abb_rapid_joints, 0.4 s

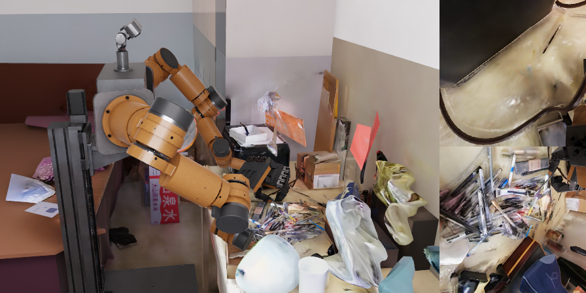R joints 146 -81 -42 53 -60 -103 -37, 453 -75 222, 55 38 -74, -81 4 -58, 24, tips -97 -80 142, -87 -102 145, -62 -118 142, -37 -90 42, -19 -109 33. L joints -131 -84 -17 49 65 -41 79, 565 149 17, 8 18 -98, 100 4 9, 23, tips -97 81 142, -86 101 144, -61 116 142, -37 90 42, -18 109 35. Camera 32 -1706 984, 13 93 -34, 99 -14 0
T_ROB_R: MoveAbsJ [146.1,-81.3,-41.9,53.1,-60.4,-103.1,-37.4], vmax, fine, tool0;
T_ROB_R: g_MoveTo 24.3;
T_ROB_R: Set_thumb [-97.4,-80.3,142.4];
T_ROB_R: Set_index [-87.0,-102.2,144.8];
T_ROB_R: Set_middle [-62.4,-117.8,142.3];
T_ROB_R: Set_ring [-37.3,-90.1,42.2];
T_ROB_R: Set_little [-19.2,-109.0,33.3];
T_ROB_L: MoveAbsJ [-131.0,-83.5,-17.5,49.3,65.2,-40.8,78.7], vmax, fine, tool0;
T_ROB_L: g_MoveTo 22.7;
T_ROB_L: Set_thumb [-97.0,81.3,141.6];
T_ROB_L: Set_index [-86.1,101.4,143.6];
T_ROB_L: Set_middle [-60.9,116.0,141.5];
T_ROB_L: Set_ring [-37.0,90.4,42.0];
T_ROB_L: Set_little [-18.1,108.9,35.4];

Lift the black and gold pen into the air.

T_ROB_R: g_MoveTo 23.3;
T_ROB_R: Set_thumb [-97.7,-80.3,142.4];
T_ROB_R: Set_index [-87.4,-102.7,145.0];
T_ROB_R: Set_ring [-37.3,-90.1,42.1];
T_ROB_R: Set_little [-19.2,-109.2,33.8];
T_ROB_L: MoveAbsJ [-131.1,-84.1,-16.3,47.9,68.4,-39.9,77.4], vmax, fine, tool0;
T_ROB_L: g_MoveTo 21.5;
T_ROB_L: Set_thumb [-97.7,81.6,141.2];
T_ROB_L: Set_index [-86.5,101.9,143.8];
T_ROB_L: Set_middle [-60.8,116.0,141.5];
T_ROB_L: Set_ring [-37.2,90.7,42.3];
T_ROB_L: Set_little [-18.2,109.2,35.6];
